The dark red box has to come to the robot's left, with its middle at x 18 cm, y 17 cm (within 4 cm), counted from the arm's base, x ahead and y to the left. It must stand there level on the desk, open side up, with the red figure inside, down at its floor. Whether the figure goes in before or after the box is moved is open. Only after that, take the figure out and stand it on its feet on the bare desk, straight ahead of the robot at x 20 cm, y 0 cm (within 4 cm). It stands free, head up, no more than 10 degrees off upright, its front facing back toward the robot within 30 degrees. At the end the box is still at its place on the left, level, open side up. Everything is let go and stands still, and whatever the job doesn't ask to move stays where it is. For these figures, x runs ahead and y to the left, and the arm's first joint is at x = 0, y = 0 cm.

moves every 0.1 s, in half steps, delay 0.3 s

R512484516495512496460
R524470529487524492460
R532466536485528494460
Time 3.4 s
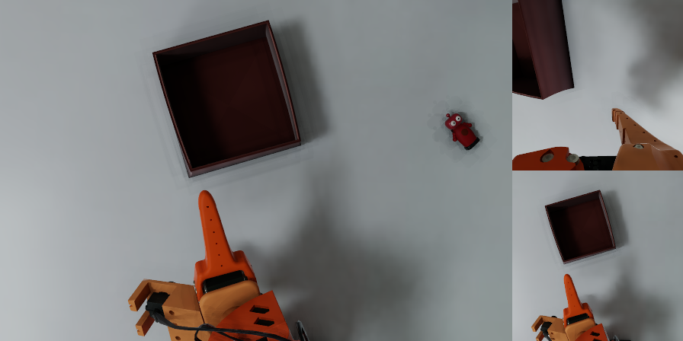C587 R489634235479586547517551416116

R535470537486530495470
R538478534482530496482
R542484533480530497492
R548492534480530497500
R549496536482530499500
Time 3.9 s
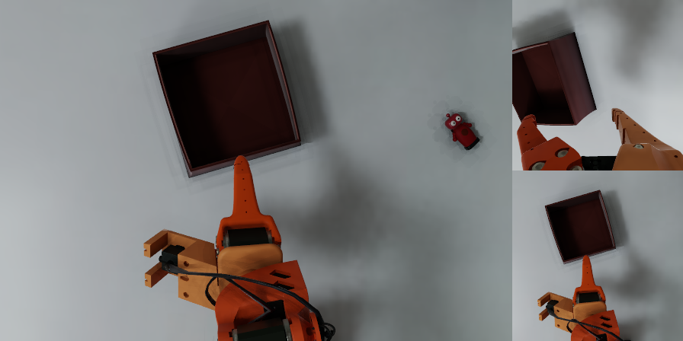C587 R496628243494591541497541409062

R555502534481530502500
R560504530481530502500
R534504515487518502500
R536508511488516501500
R556512515484524505500
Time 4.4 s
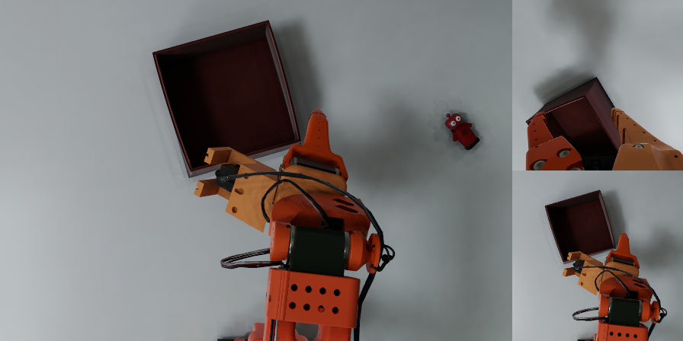C587 R512625254505596527467528410057

R543510511488518504500
R540512507490516503500
R555520507485522506500
R545518504486518505500
R546516501489518506500
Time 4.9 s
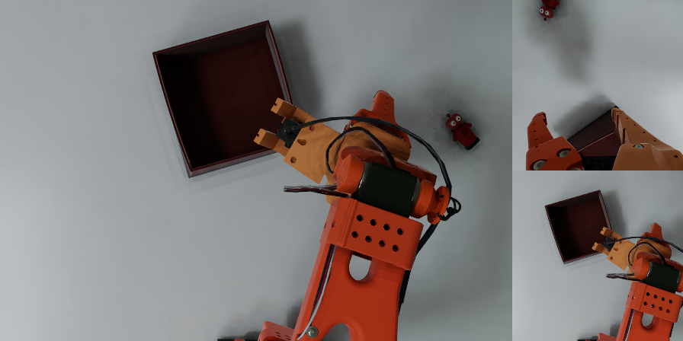C587 R522627258507598520453521414057

R559522499488522507500
R552522496488518507500
R544518495490514507500
R542516493490516507500
R537514493492514506500
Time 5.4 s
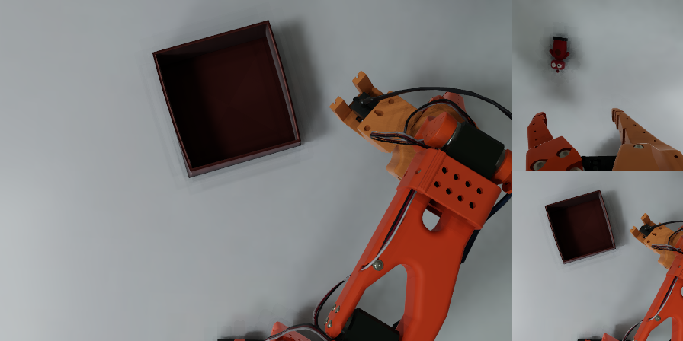C587 R538631259506599509435511425057

R525518496495508504500
R516524495497504502500
R509524496
R508518497497502502500
R506516498
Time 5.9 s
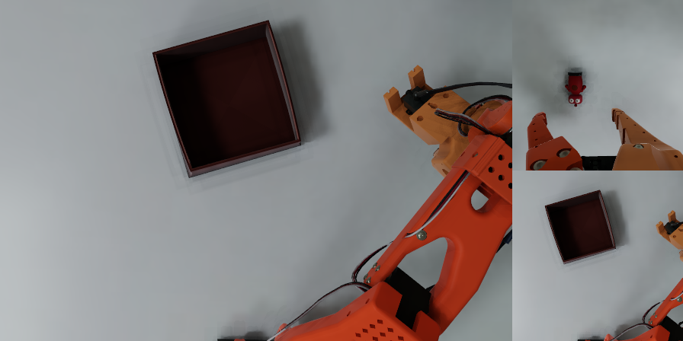C587 R546635258504600505427506432057

R508516497497502502500
R508518497497502502500
R508516497
R503512498497502502500
R498508497
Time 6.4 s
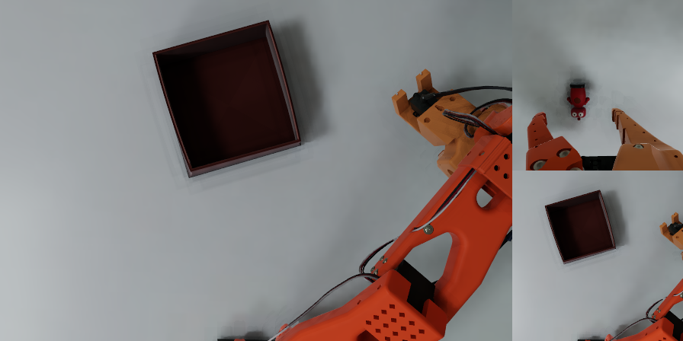C587 R549638258504600505425506434057

R496506495
R496506495
R498504497
R498504497
R498504497
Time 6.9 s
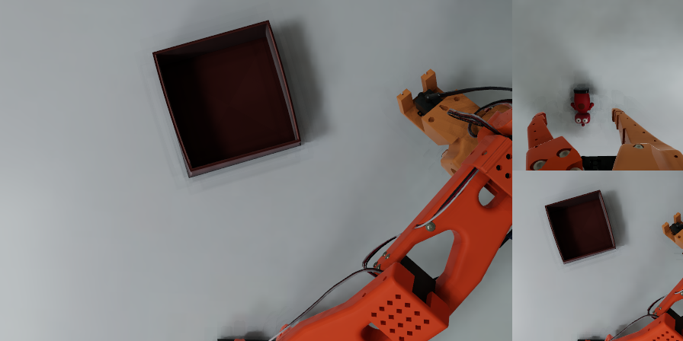C587 R550639258504600505425507434057

R498504497
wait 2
R496504501
R492508503
R494506505
R498508504
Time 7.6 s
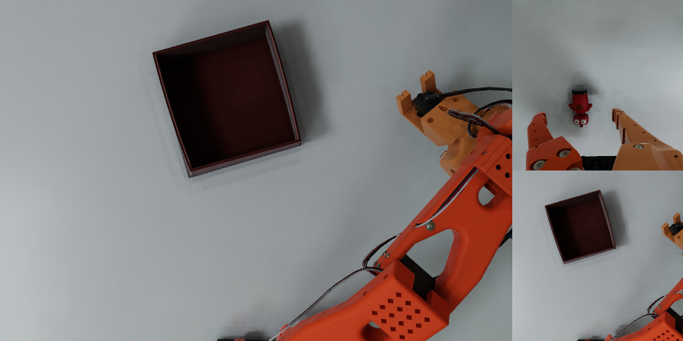C587 R550640258503600503425504434057

R498512504
R497512502
R497512502
R494512502500500500500
R494512502
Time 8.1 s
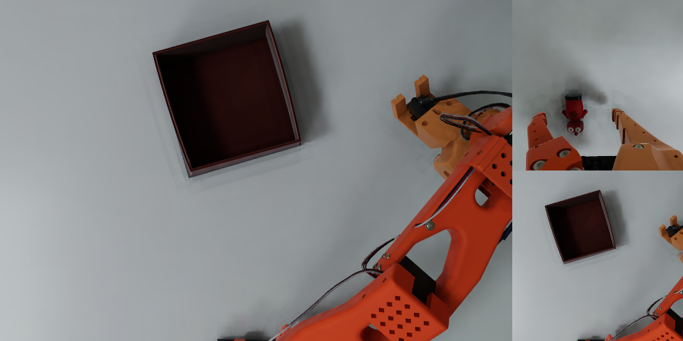C587 R549643257502600502424503435057

R494512502498498501500
R497508502
R498508504
R495516504
R495518504
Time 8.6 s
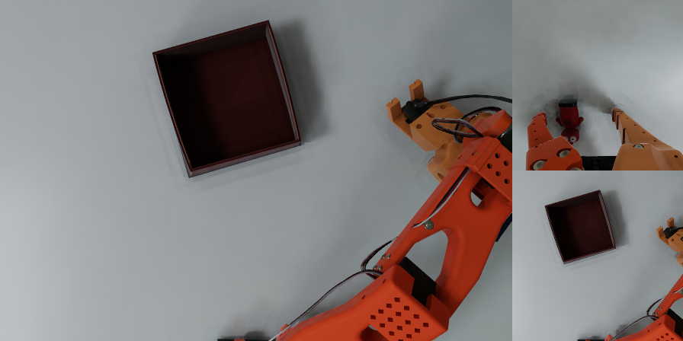C587 R549646257502600502424502435057

R500500500500500500500
R500500500
hold
R497506500
R497506500
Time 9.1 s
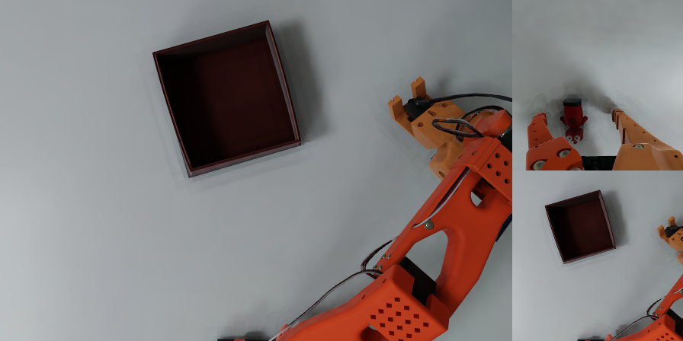C587 R550646258503600504424505435057

R496506501
R498498507502502499500
R501490514
R500492513
R500492510
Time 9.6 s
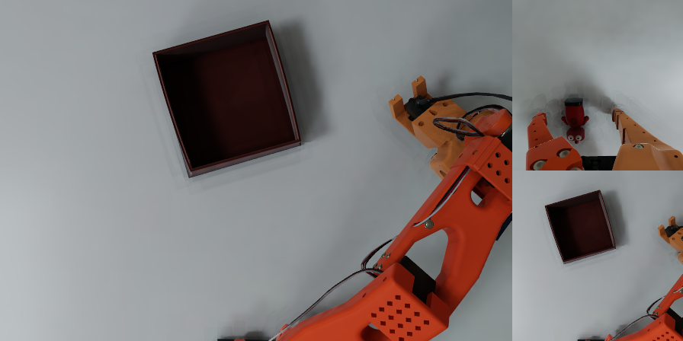C587 R550646258503600504424505436057

R499492506
R498494504
R500496503
R501496504
R500494503
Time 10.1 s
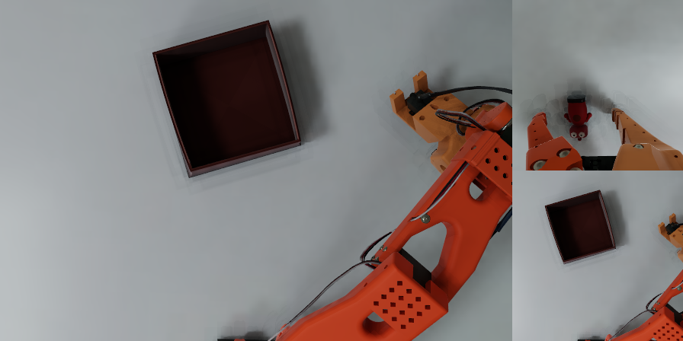C587 R550646259503600503423504436057

R501496502
hold
hold
hold
R503504498500504500500
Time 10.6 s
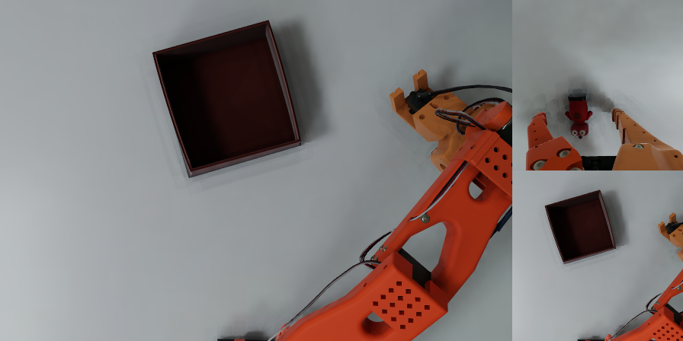C587 R550645259503600503423504436057

R505508494
R504506495
R503502498500502500495
R502502499500502500495
R502502499500502500493
R503502498500500500493
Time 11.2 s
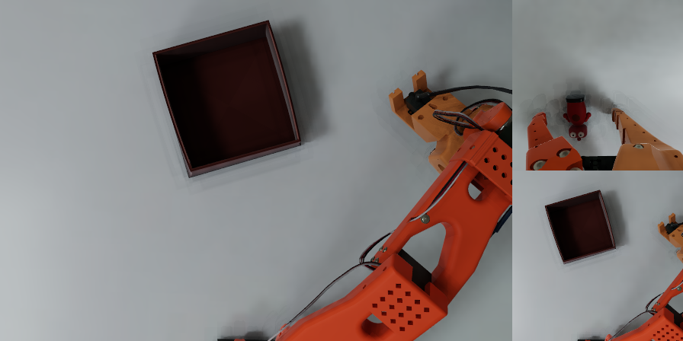C587 R550646259503600503423504437056

R504502499500500500493
R503500500500500500493
R502500499500500500493
R500500497500500500493
R500502497500502500493
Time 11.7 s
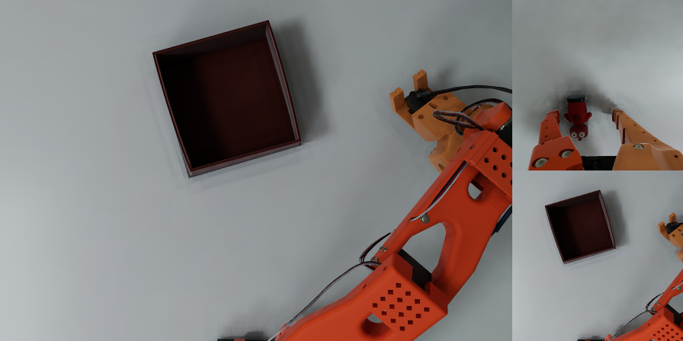C587 R550646259503600504422505437045

R500502497498500501493
R502500499500500500493
R502500499500500500493
R500502500500500500493
R500500500500500500493
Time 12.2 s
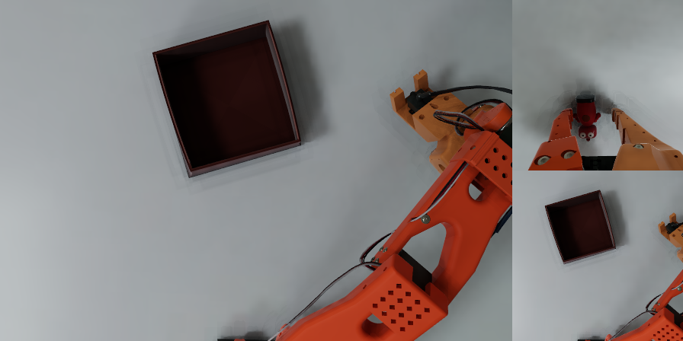C587 R550646259503600504422505437033

R500500500500500500493
R500500500500500500493
R500500500500500500493
R500500500500500500495
R500500500500500500495
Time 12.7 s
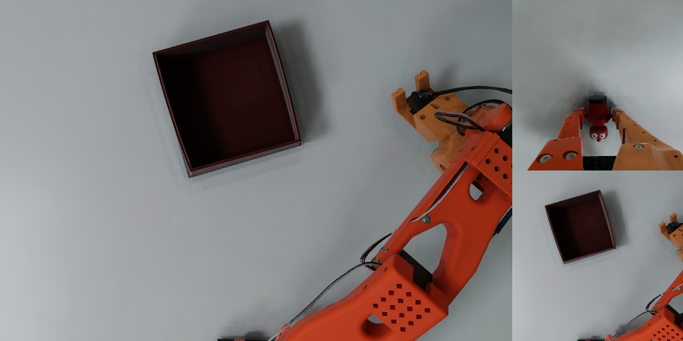C587 R550646259503600504422505438025

R500500500500500500507
hold
hold
hold
R479458506502492499500
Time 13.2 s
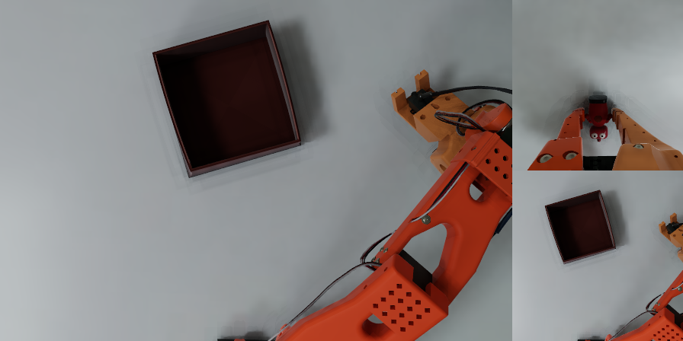C587 R550646259503600504422505438025

R460414510503484498500
R443426517505476496500
R436464518502474499500
R439480515502476499500
R441474511505474496500
R435472506503472498500
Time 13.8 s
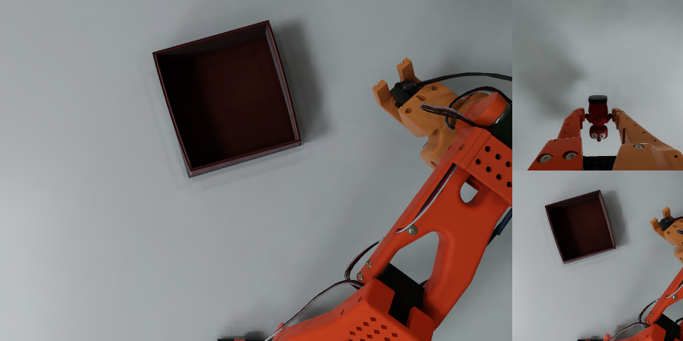C587 R542634260504600505429506430025

R439476505502474499500
R468488504500444497500
R491496502498408494500
R497498500497402492500
R498496501500402493500
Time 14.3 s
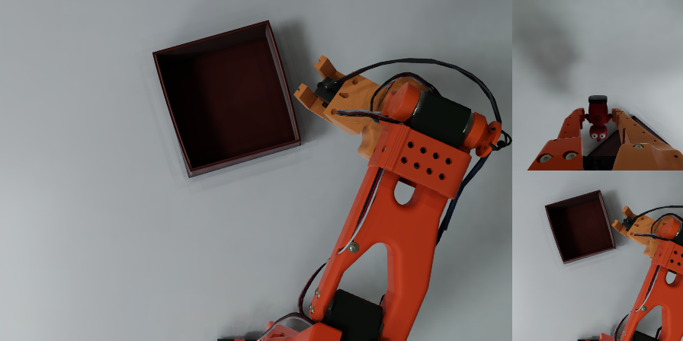C587 R528628263503600508451508413025

R498498501500402493500
R500498500497404492500
R500498500497402492500
R501498502498402494500
R501498502498404494500
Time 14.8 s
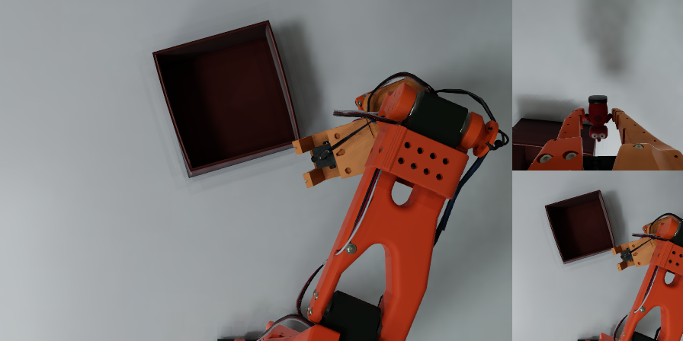C587 R526628263503600508551505414025

R501496502500404493500
R471496504498436497500
R441496511497466500500
R444498512497478502500
R446498505496478501500
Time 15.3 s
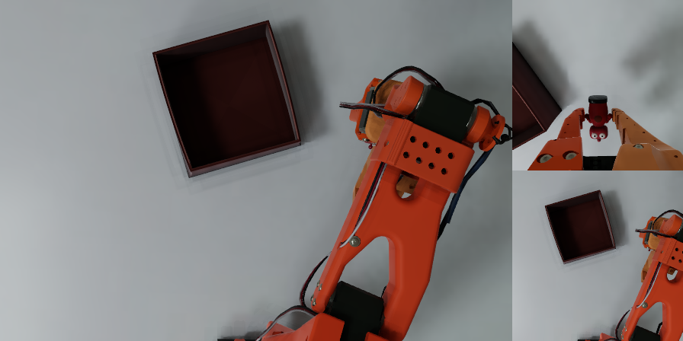C587 R525628263503600508598499479025

R434498505496470501500
R451500501496478501500
R458500497496480501500
R449500495496476501500
R448500494496476501500
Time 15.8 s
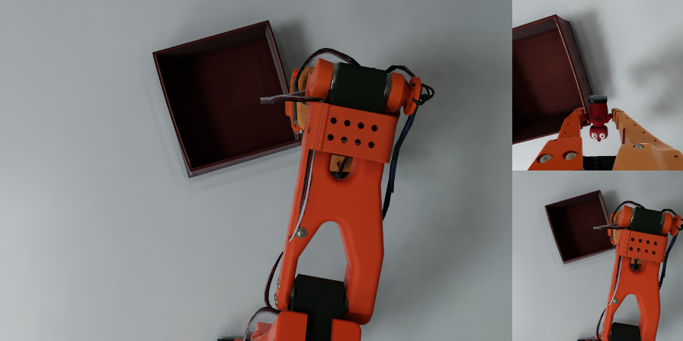C587 R510628266500600506600499502025

R472498496497488500500
R478498494498490501500
R474498495500488500500
R474498495500488500500
R479498496500490500500
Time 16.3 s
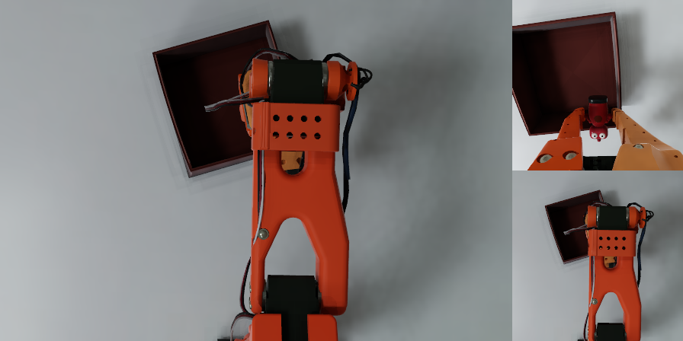C587 R502629265500600502599500516025

R480498497500490500500
R482498496500490500500
R482498496500492500500
R482498496498492501500
R486498498500494500500
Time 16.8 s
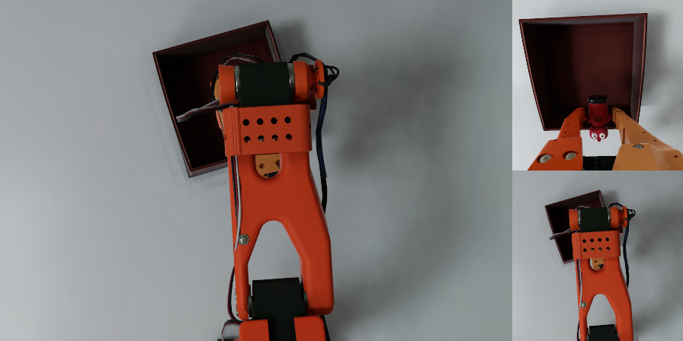C587 R497629264499600501597500524025

R493498498
R496498498
R496498501
R496498501
R494498499
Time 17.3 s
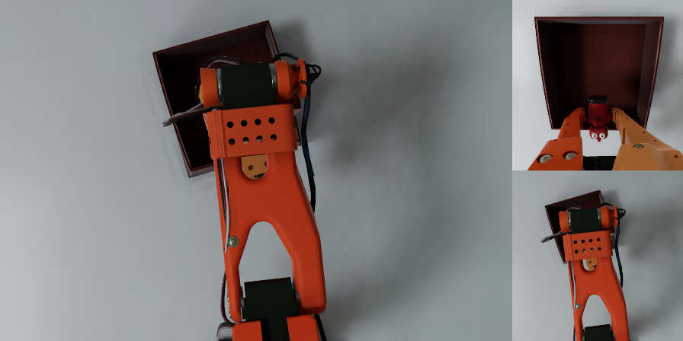C587 R495629264499600501596500527025

hold
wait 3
R503526498
R505548494500504500500
R506550491
R506538495500504500500
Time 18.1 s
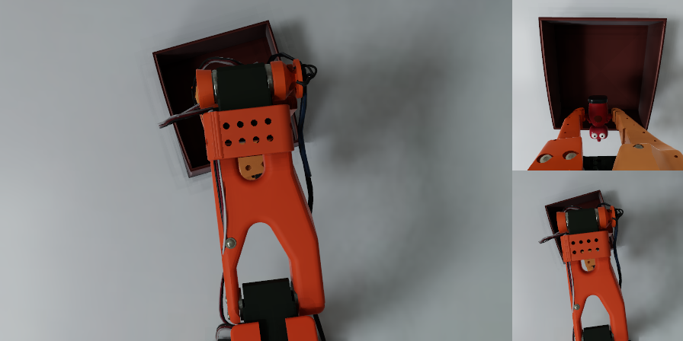C587 R494630263499600502596500528025

R505526496
R503522498
R504522499
R503520498
R503520498
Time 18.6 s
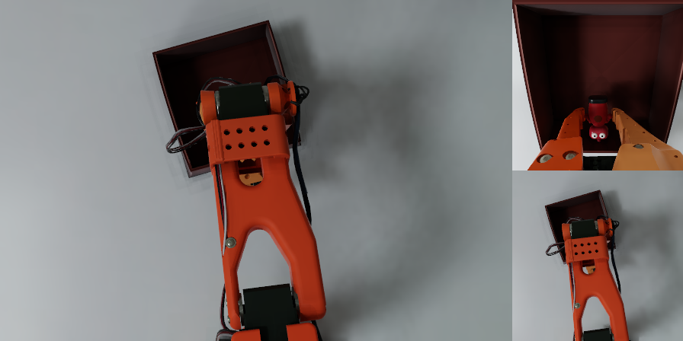C587 R494639262499600502596500527025

R504518499497502500500
R503518498
R503518498
R504514499
R504508499
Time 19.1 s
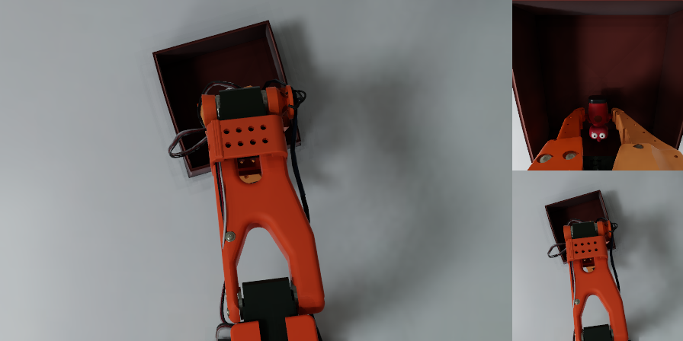C587 R494643263499600502596500527025

R504504499
R504504499
R504504499
R504504499
R502504499
hold
R502500499497502500514
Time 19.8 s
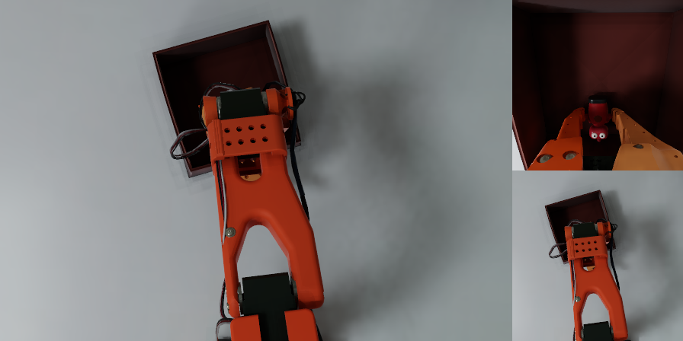C587 R495644262499600502596500527025

R500500500497500500511
R500500500500500500507
hold
hold
hold
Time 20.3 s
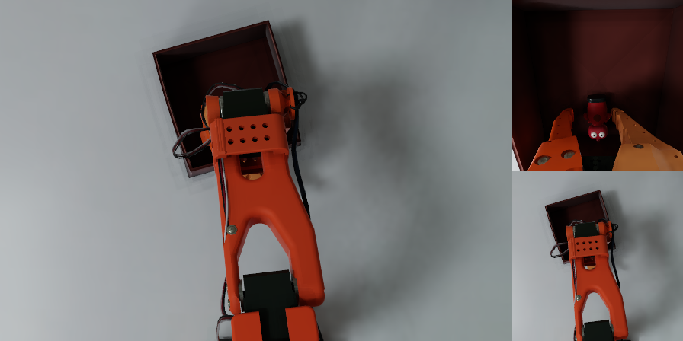C587 R495645262500600501597500526035

R501458504503498500500
R500416507506496501500
R478416517508498501500
R456440511500500500500
R449470505500498500500
R461494504
R468500501503498500500
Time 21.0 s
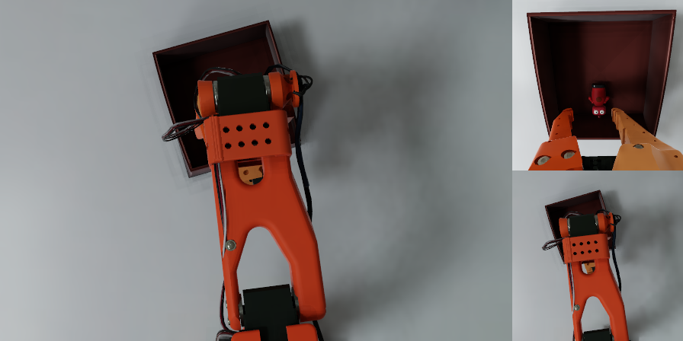C587 R492632263499600501597500525035

R473498500
R478500501
R481500502503500500500
R483498500
R483498500
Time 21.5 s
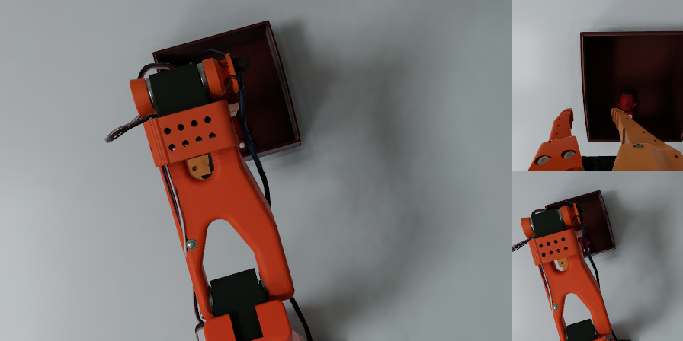C587 R483630264499600502596501526035

R483500500
R484500499501498502500
R492500499
hold
hold
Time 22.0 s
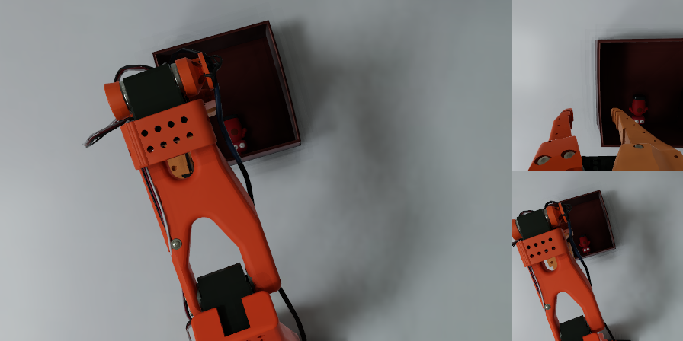C587 R480630264498600504597501526035

hold
R497514500497502500493
R499528498496502498493
R500530500496502498495
R500524497
R499520498497502500500
R500518497
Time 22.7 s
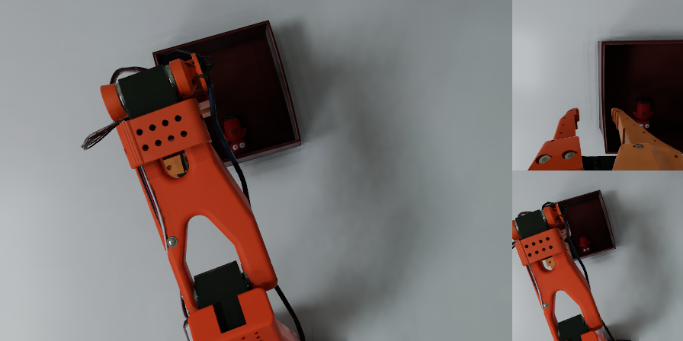C587 R479633264498600503597501525029

R500516497496500498500
R493510500497498500489
R488504504500496500489
R488498504503496500493
R494500499500498500480
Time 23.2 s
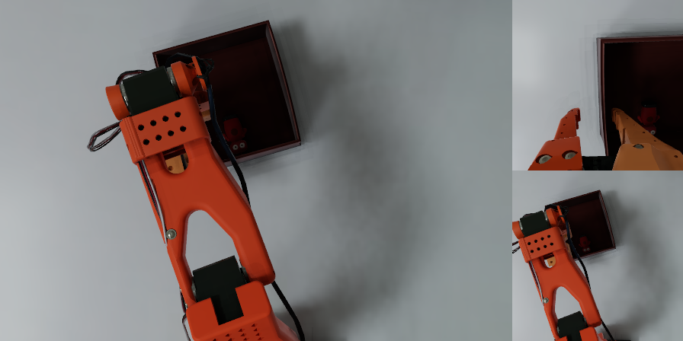C587 R479638264500600499597501524025

R497500500500500500481
R498500501500500500491
hold
hold
hold
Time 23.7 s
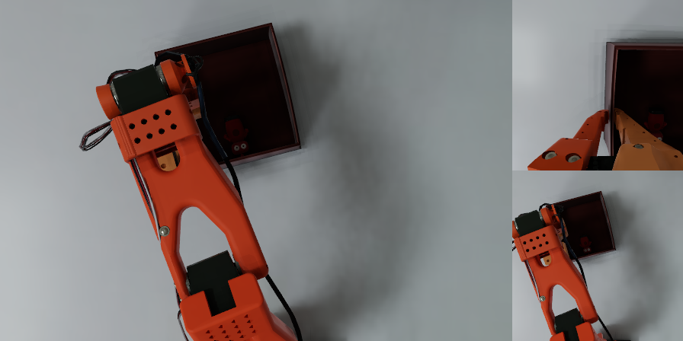C587 R477638264499600501597501526003

hold
hold
hold
hold
R477468490504490502497
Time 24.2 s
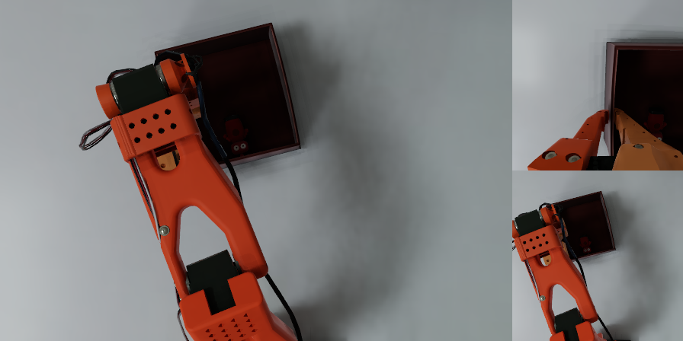C587 R477638265499600501597501525003

R454438479511480504497
R441454471509476506497
R445486463504476502497
R449500458497476500497
R452498456499478498497
R450500453500476500497
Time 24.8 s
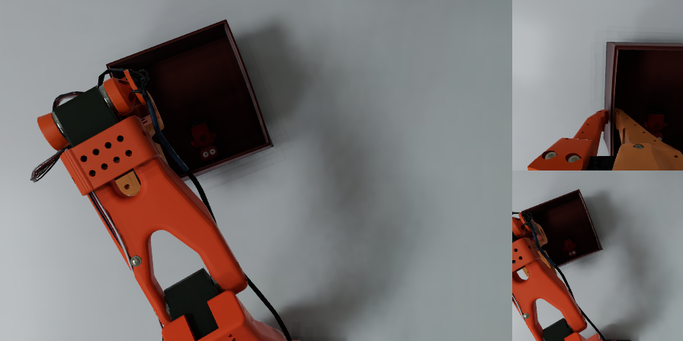C587 R466631258498600502591501542003

R454496455500476500497
R465504459499480498497
R472510466499484498497
R477510470499486498497
R482510476499490498497
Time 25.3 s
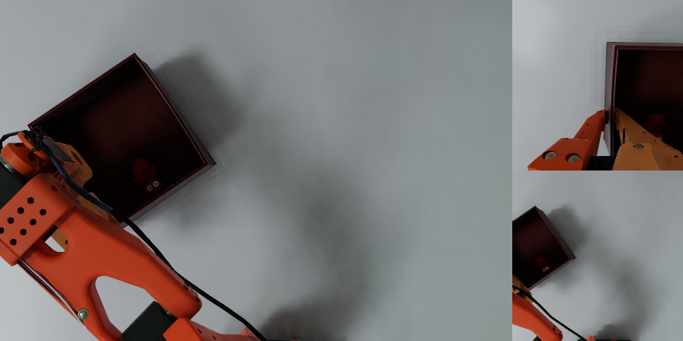C587 R455632247498600500581501559003

R487508482499492498497
R492510493
R497514500
R500514500
R500514497
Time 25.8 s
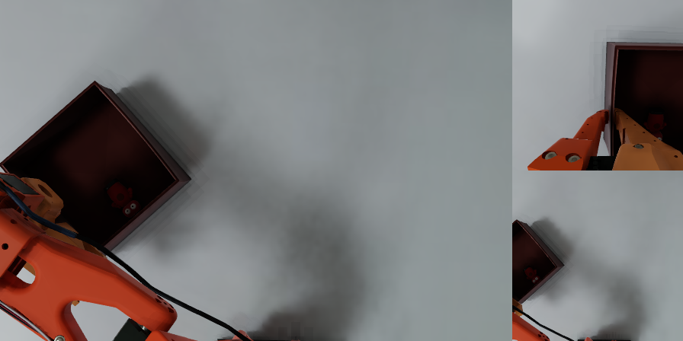C587 R450634240501600498574501568003

R497512500
R498510501
R500508500
R502506499
hold
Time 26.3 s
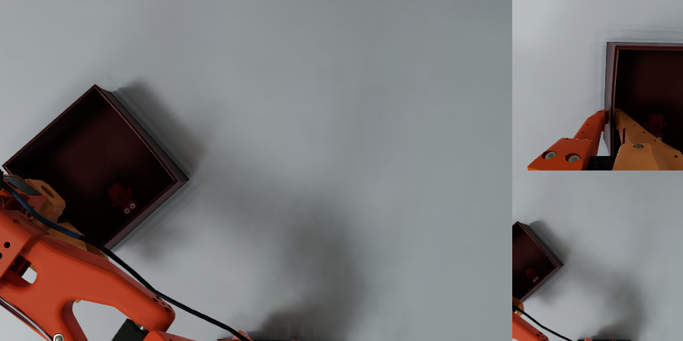C587 R449637240500600499574501567003

hold
hold
R502502499500500500514
R502502499500500500513
R502500499500500500510
hold
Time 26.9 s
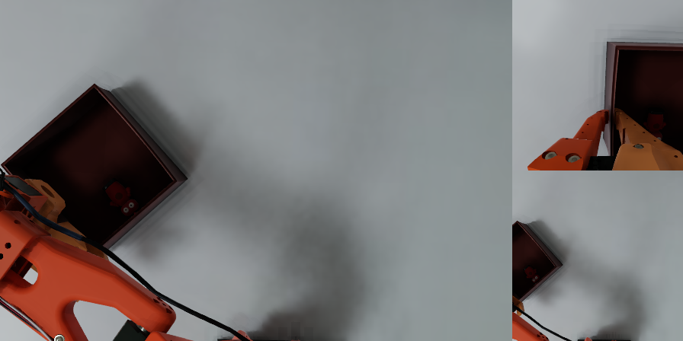C587 R449638241499600500574501567005

hold
hold
hold
R510460510504500505530
R517420520508502511530
R527446522514502515520
